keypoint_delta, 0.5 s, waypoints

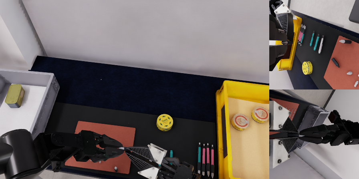R -15 804 277, -88 11 47, 33 -57 75, 12. L -51 788 280, 75 64 17, -25 4 97, 9. Camera 1001, 0 83 55, 100 0 0

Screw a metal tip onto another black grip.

R501501500503493507495507490 L499499499509493491493507509
